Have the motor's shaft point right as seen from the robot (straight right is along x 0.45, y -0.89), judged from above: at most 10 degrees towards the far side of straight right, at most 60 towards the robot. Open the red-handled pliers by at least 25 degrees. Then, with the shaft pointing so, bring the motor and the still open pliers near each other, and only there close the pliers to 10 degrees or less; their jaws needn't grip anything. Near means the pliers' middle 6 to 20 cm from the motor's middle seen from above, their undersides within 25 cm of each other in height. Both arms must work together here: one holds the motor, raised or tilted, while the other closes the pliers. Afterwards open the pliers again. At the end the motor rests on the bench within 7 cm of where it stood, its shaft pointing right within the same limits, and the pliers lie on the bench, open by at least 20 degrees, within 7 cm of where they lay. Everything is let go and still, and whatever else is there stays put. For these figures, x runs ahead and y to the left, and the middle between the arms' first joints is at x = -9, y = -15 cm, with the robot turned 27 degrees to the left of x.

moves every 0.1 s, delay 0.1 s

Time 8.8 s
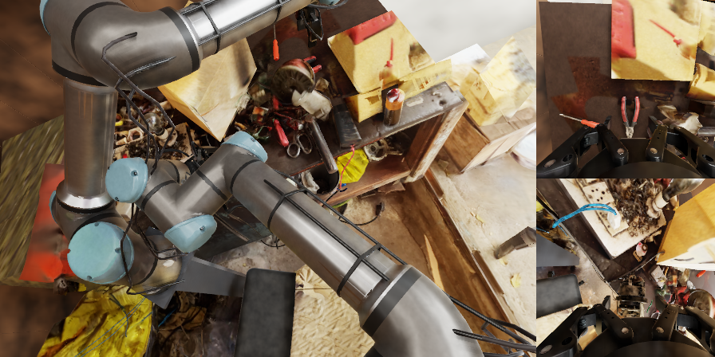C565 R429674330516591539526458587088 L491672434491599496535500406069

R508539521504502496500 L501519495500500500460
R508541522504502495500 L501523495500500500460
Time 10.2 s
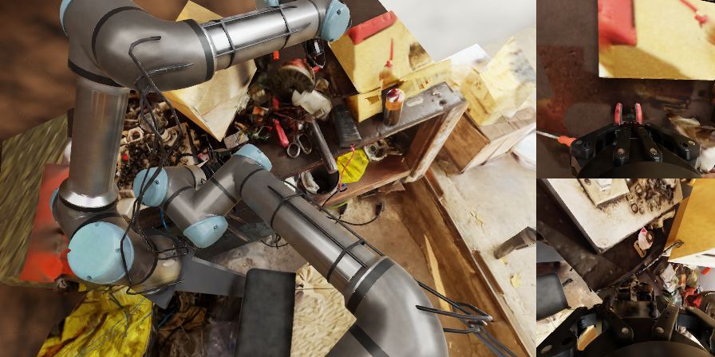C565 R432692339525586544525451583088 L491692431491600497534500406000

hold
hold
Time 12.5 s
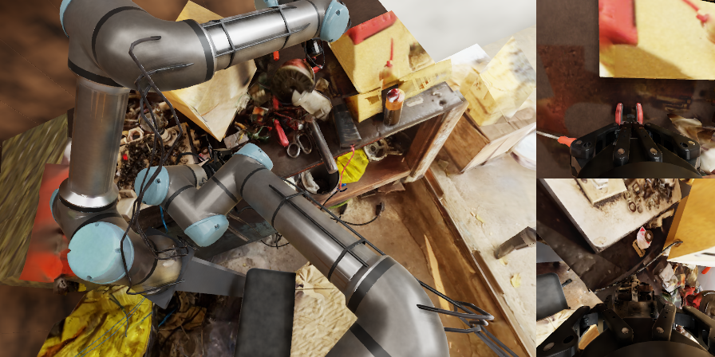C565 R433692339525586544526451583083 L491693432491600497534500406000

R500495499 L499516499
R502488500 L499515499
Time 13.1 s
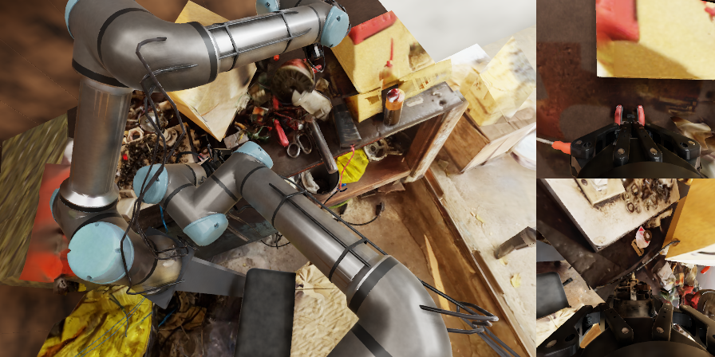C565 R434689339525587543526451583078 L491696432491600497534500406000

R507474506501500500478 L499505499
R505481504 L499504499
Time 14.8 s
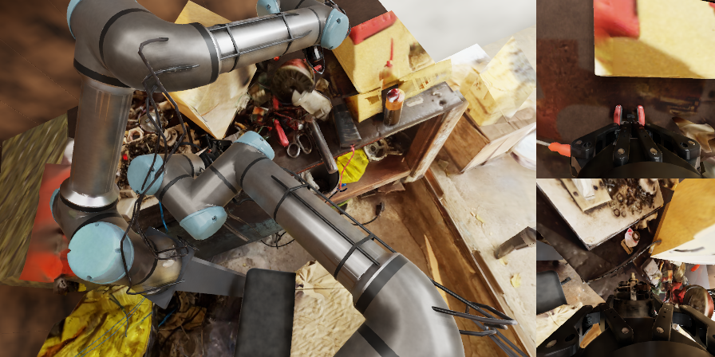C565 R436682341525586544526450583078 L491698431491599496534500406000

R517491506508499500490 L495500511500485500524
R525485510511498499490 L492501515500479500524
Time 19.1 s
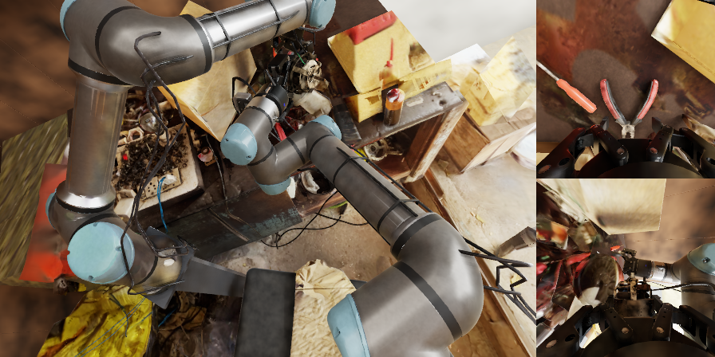C565 R482656395535533588505406533078 L475696429482596478576500435087

L499510500
L499506500
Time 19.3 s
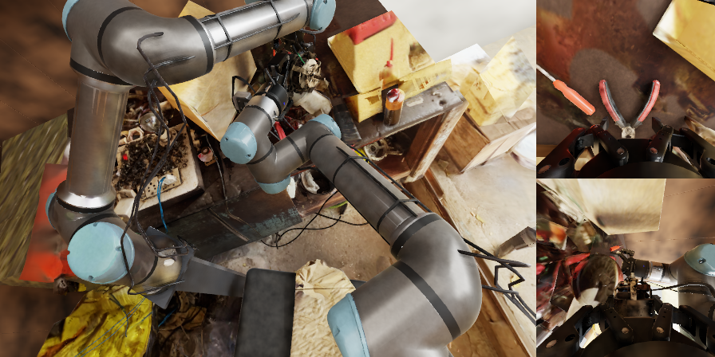C565 R482656396535533588505406533078 L475697429482596478576500435087

L498503500500501501485
L498501500500501501485
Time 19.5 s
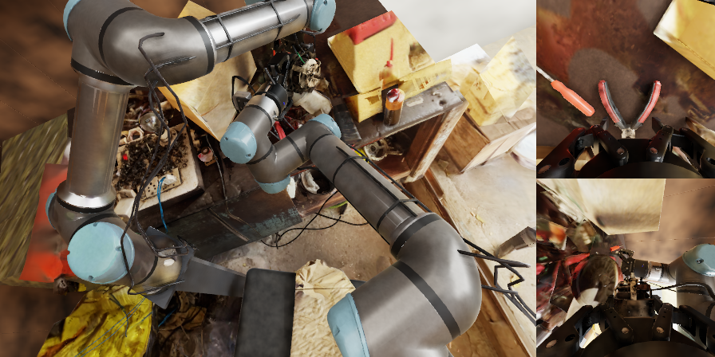C565 R482656396535533588505406533078 L475698429482596478576500435087

L498500500500500501471
L499499500500500501471
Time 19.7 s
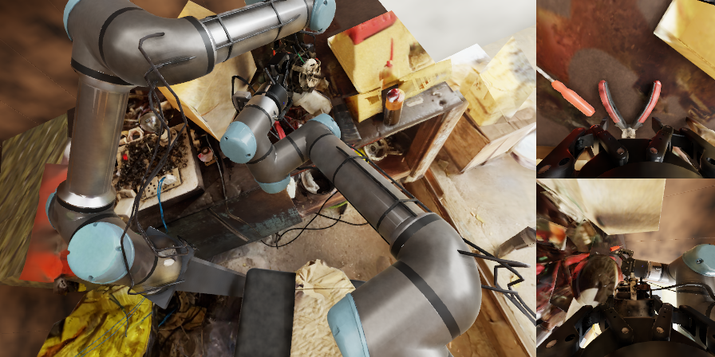C565 R482656396535533588504406533078 L475698429481596478576500435077

L499499500499500501466
L500499500500500500471
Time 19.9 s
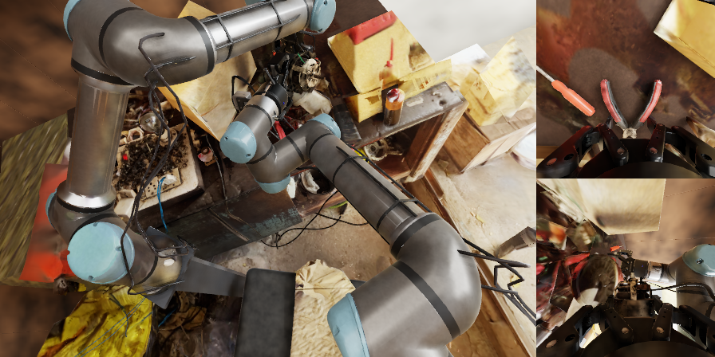C565 R482656396535533588504406533078 L475698429481596478576500435068

L500499500500500500480
L500500500500500500485
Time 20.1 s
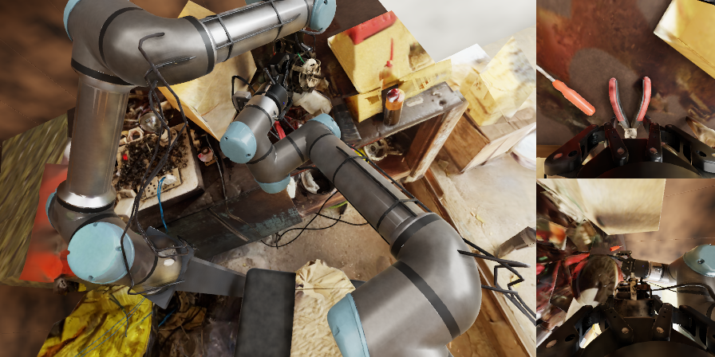C565 R482656396535533588504406533078 L475697429481596478576500435054

L499499500500500500494
L499499500500500500494
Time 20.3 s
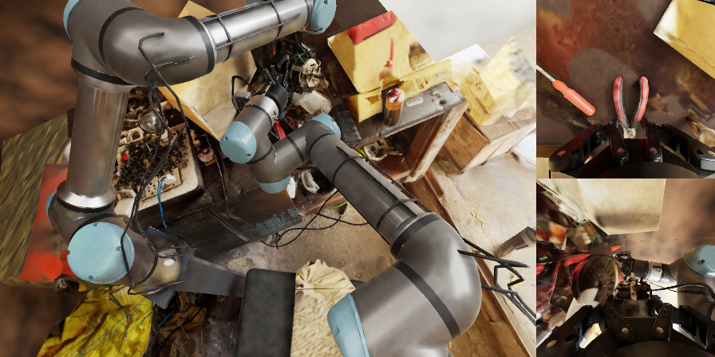C565 R482656396535533588504406533078 L475697429481596478576500435050

L499499500500500500494
L500499500
hold
R499500495498500501490 L500498500500500500514
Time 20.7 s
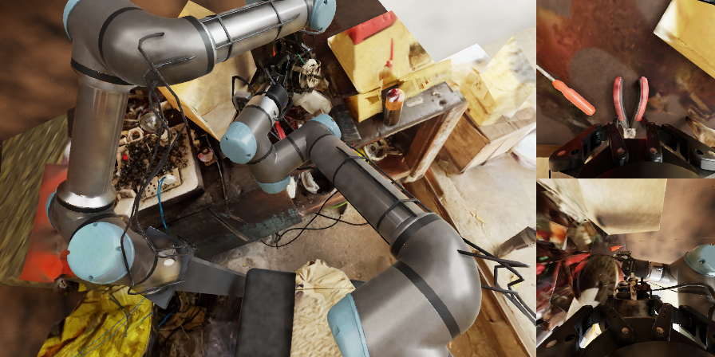C565 R482656396535533588504406533078 L475697429481596478576500435050

R498500490497500502490 L500498500500500500509
R495500478494501503490 L500496500500500500514
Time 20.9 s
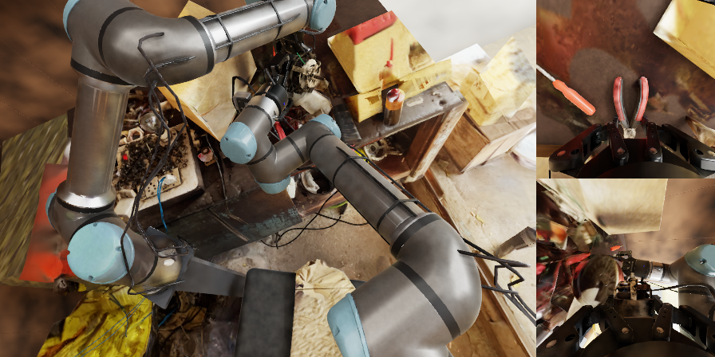C565 R482656395535533588505406534078 L475697429481596478576500435050

R491500467492501504490 L501494501500500500514
R486502452488501506490 L502487503
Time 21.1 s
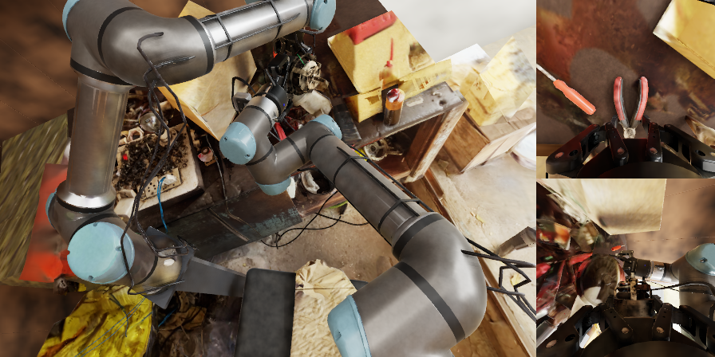C565 R482656393535535587506407535078 L475697429481596478576500435058

R482503439485502508490 L504481504500500500496
R477506429482502510490 L507478508501500499479
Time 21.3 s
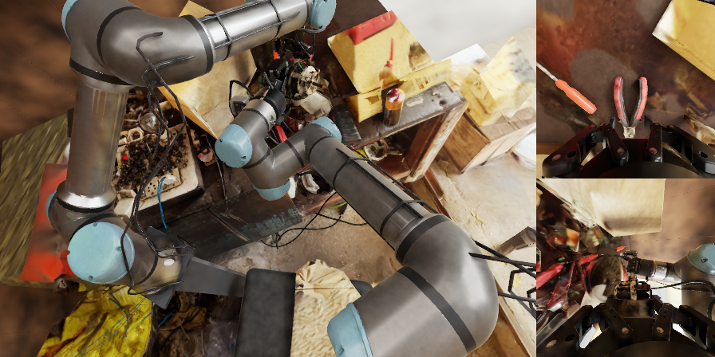C565 R480657389535540585508408539078 L475695429481596478576500435063

R473509422481502512490 L509478511502500498478
R467514421479502513490 L513484514504500496461
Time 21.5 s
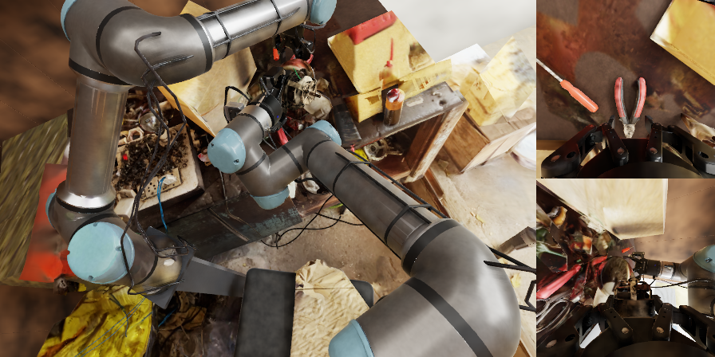C565 R477657378533549581513413547078 L476692431481596478576500435059

R462518422478503513490 L515490517506500495465
R455524428477504512490 L517496519508500493460
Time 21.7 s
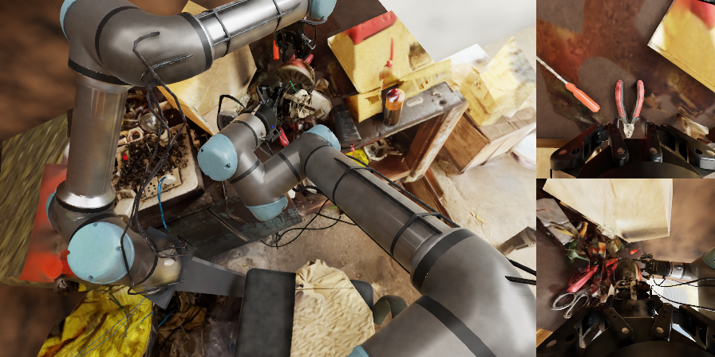C565 R473659369531557576518418555078 L477690432483596480576500435041

R449529433476504511490 L519500521509500493466
R442534442475505509490 L519503521509500493468
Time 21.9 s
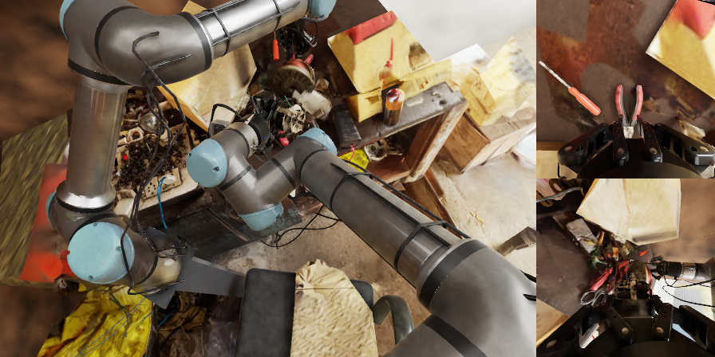C565 R469661363529564571522423560078 L479689434485597482576500435028

R437538449475506508490 L518505520509500493475
R435541459477506506490 L515507517507500494486
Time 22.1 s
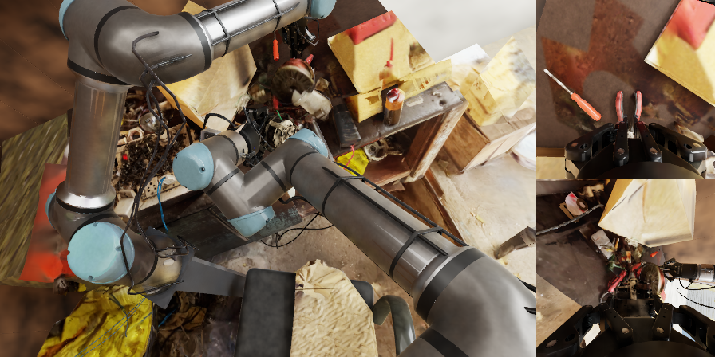C565 R462665356527572564526431567078 L481689437488598486576500435010

R436548464479505505490 L512509513506500495493
R442548472483504504490 L508510509504500497500
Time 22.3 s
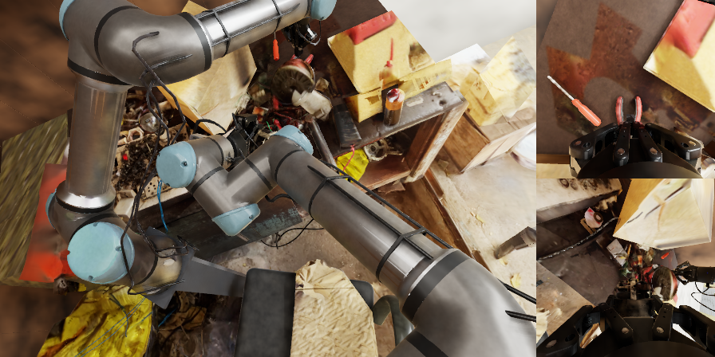C565 R454670351527579556530438573078 L483689439491599489576500435001

R448548478487503503490 L505510505
R459544485491502502490 L502509502
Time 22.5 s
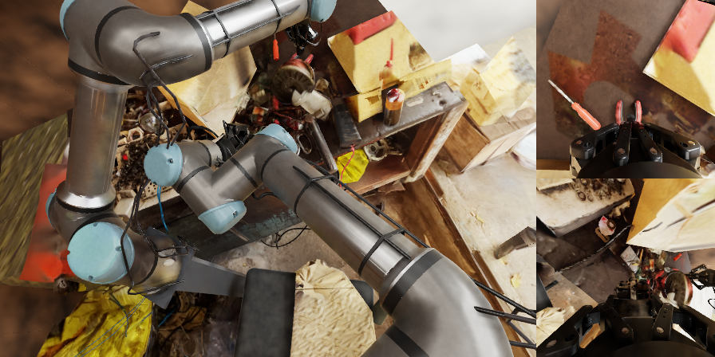C565 R445677347526584548533446577078 L484690440493599492576500435000

R468539490494501501490 L501507501
R478531494496501501490 L500506500
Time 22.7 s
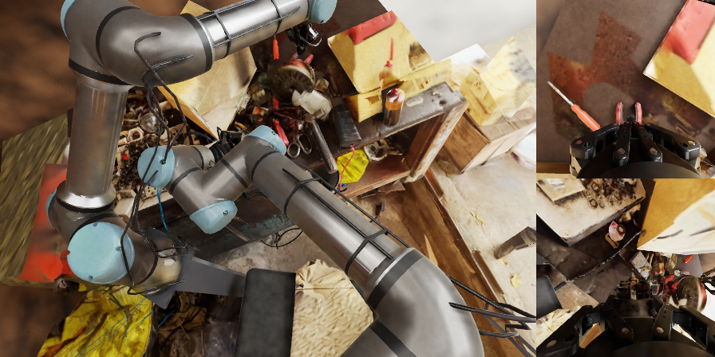C565 R440682345525586545534449579078 L485691441493599492576500435000

R486525497 L500505500
R492517498 L500505500
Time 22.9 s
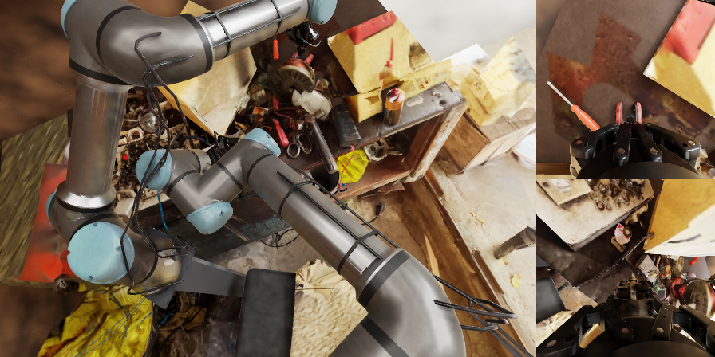C565 R438685345525586544534450579078 L485691441493599492576500435000

R496511499 L500504500
R498507499 L500503500
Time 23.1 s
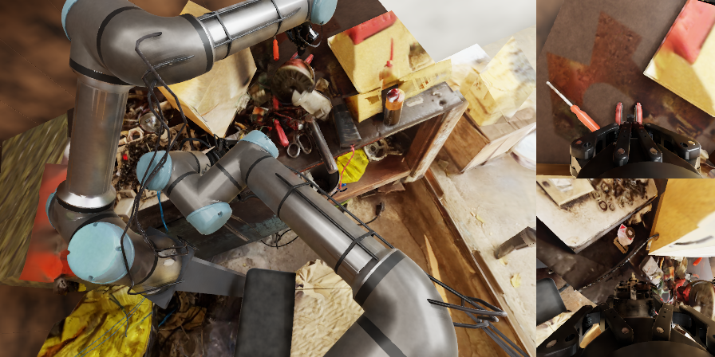C565 R437686344525586543534450580078 L485692441493599492576500435000

R499504499
R499503499
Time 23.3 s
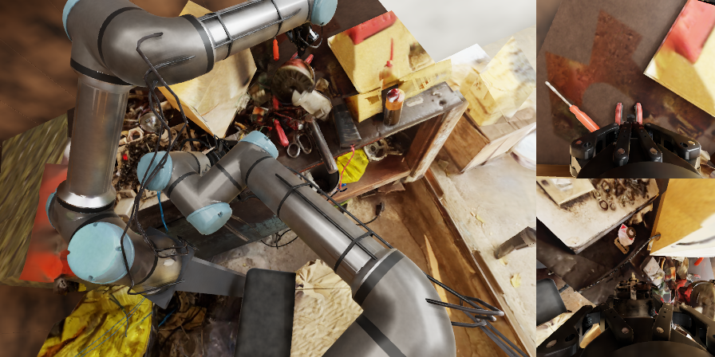C565 R437687345525587543534450580078 L485692441493599492576500435000

R499502499
R499502499
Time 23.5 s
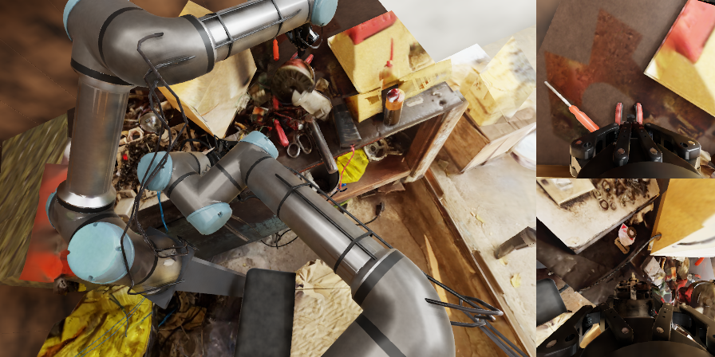C565 R437687344525587543534450580078 L485692441493599492576500435000

hold
hold
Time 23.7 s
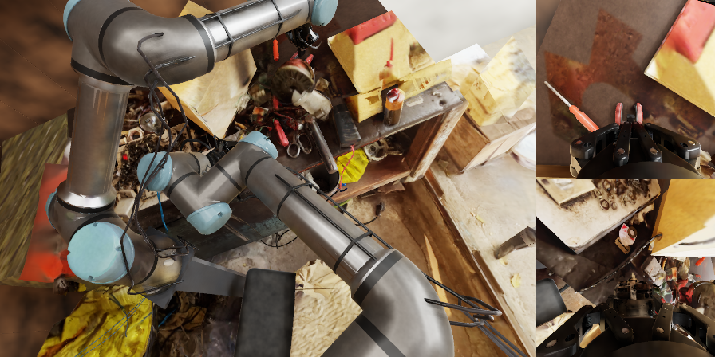C565 R437688344525587543534450580078 L485693441493599492576500435000

hold
hold
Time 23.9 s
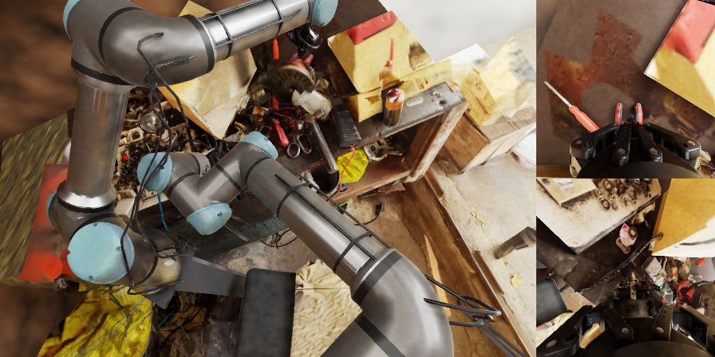C565 R437688344525587543534451580078 L485692441493599492576500435000

hold
R501500500 L500500499
R501502500
R501504500 L499502499
R500506501 L499504499
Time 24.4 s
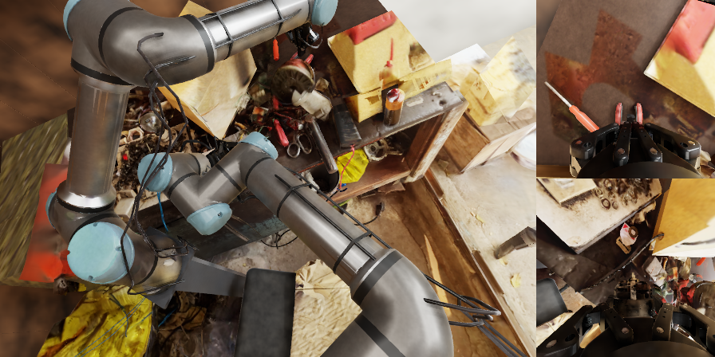C565 R437689344525587543534451580078 L485692441493599492576500435000

R500506501 L499507499
R500507501 L500509499
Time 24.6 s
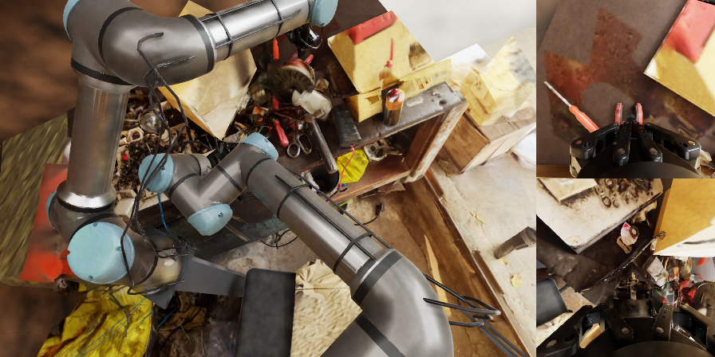C565 R437689344525587543534451580078 L485693440493599492576500435000

R500508501 L500511499
R501509500 L500514499
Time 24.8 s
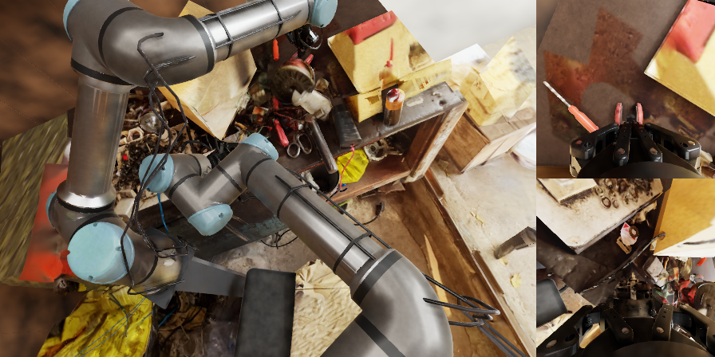C565 R436689344525587543534450580078 L485693440493599492576500435000

R501507500 L500514499
R501507500 L500513499
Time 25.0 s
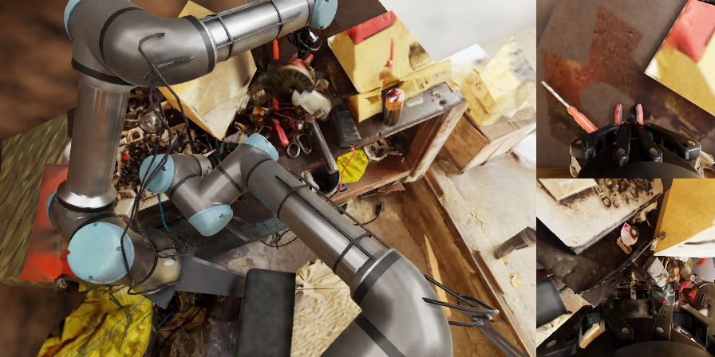C565 R436690344525587543535450580078 L485694440493599493576500435000

R501507499 L500510499499500500514
R501506499 L499507499499500500511
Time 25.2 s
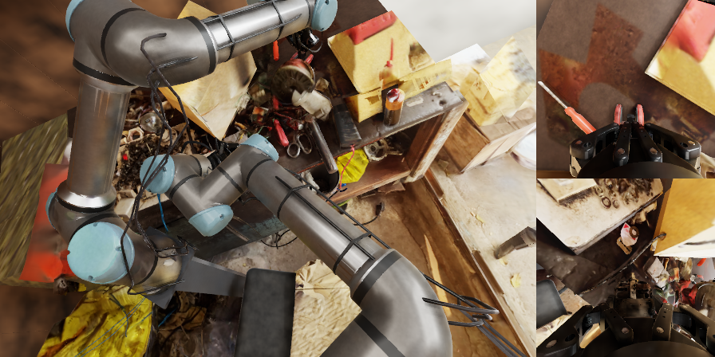C565 R436690344525587544535450579078 L485696440493599493576500435000

R502506499500500499514 L499505499499500500523
R502506499500500499510 L499504500500500500523
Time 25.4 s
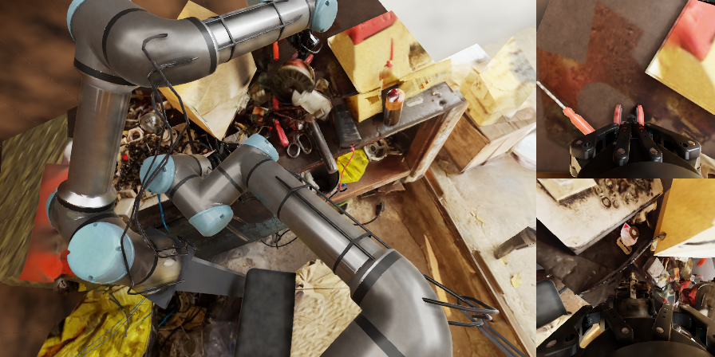C565 R436690344525587544535450579078 L485696440493599492576500435004

R502506499500500499510 L499503500500500500526
R502506499500500499510 L499503500500500500523
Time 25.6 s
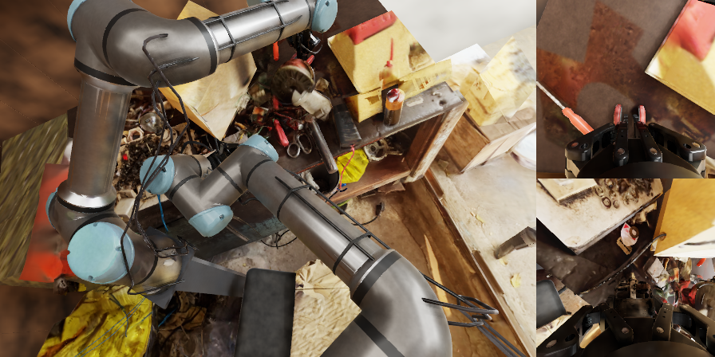C565 R436690344525586544535450579079 L485697440493599492576500435015

R502505499499500499507 L499503500500500500528
R501504500 L499503500500500500524
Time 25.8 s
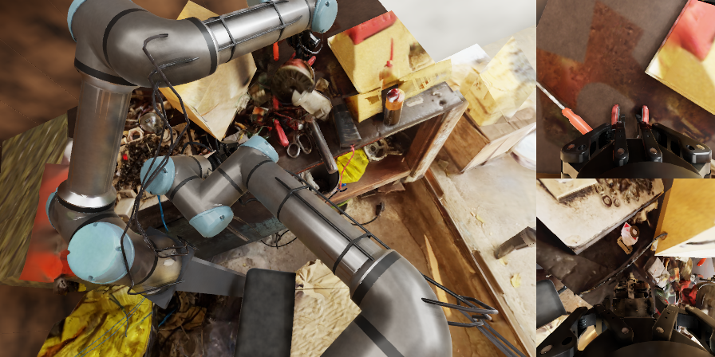C565 R436690344525586544534450579087 L485697440493599492576500435031

R500501498 L499503500500500500521
R499498497 L500502500500500500518
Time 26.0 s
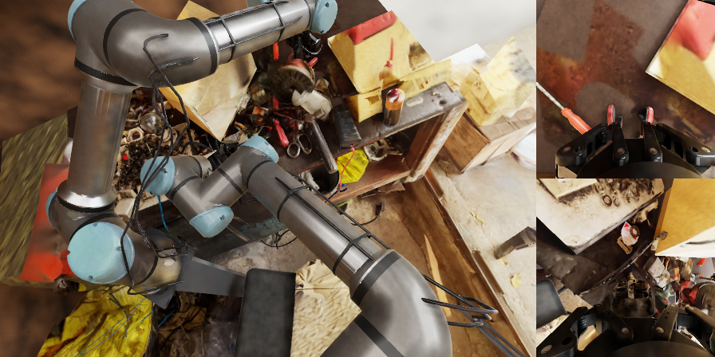C565 R436691344525586544534450579087 L485697440493599492576500435039

R497489493 L500501500500500500510
R494482490 L500500500500500500506
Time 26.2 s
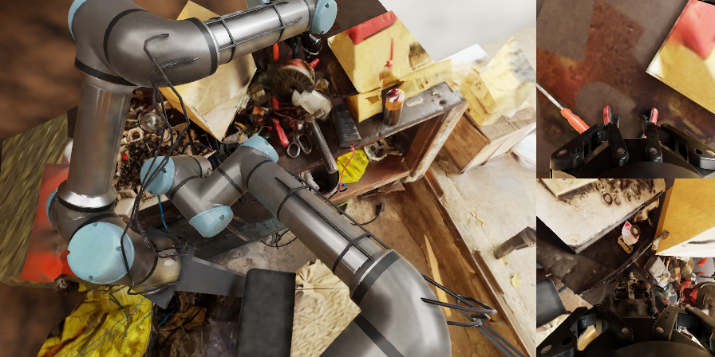C565 R437691344526586543534450580087 L484698440493599492576500435048

R494471484 L500498500500500500496
R494462481 L500497500500500500494
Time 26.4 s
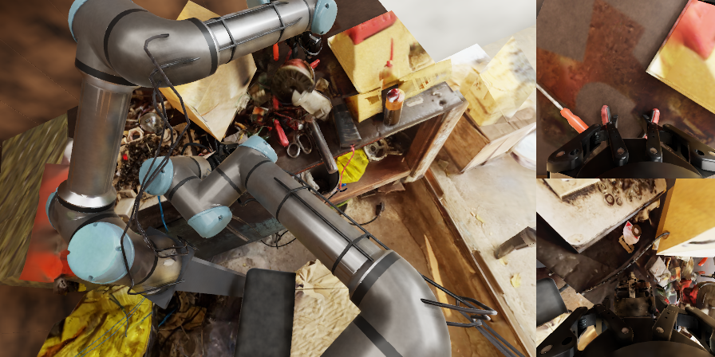C565 R436690343526586543534450580087 L484698440493599492576500435052

R503456476 L500489500
R511453472 L500481500
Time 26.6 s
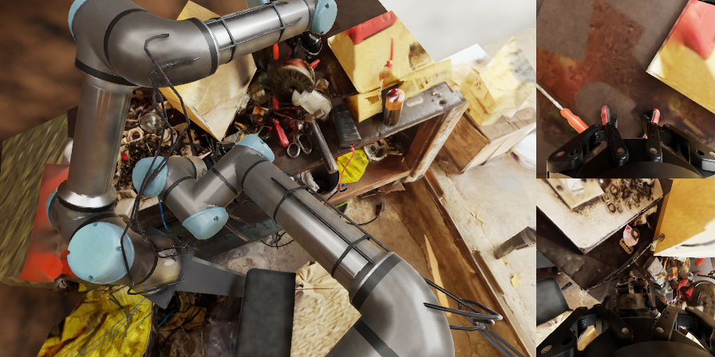C565 R435686341526586543534450580087 L484698440493599492576500435050

R521454471 L499461498501501499520
R528455470 L498441497503502497522
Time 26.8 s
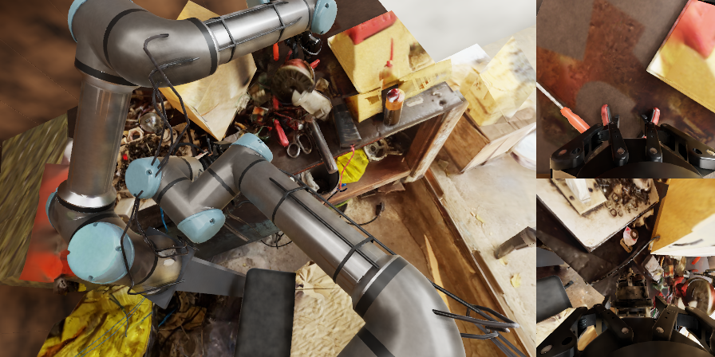C565 R436680338526587543534450580087 L484697440493599492576500435046

R527463475 L495420493505503496540
R525470479 L492405489507504494540
